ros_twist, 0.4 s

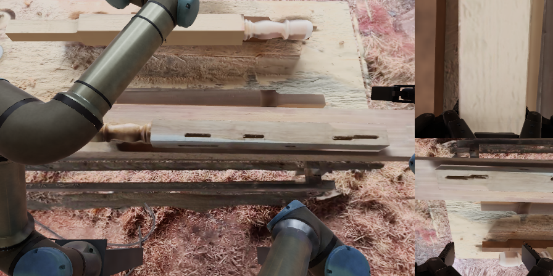R 377 -438 426, 49 0 -87, 1 100 0, 87. L 718 111 217, -1 0 -100, -100 -1 1, 67. Camera 65 -20 1008, 33 -1 -94, -1 -100 1

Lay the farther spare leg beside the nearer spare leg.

right_twist: {linear: {x: 0.000, y: 0.000, z: 0.000}, angular: {x: 0.00, y: 0.00, z: 0.00}}
right_gripper: {position: 0.087}
left_twist: {linear: {x: -0.005, y: -0.011, z: 0.001}, angular: {x: 0.01, y: -0.01, z: -0.28}}
left_gripper: {position: 0.027}
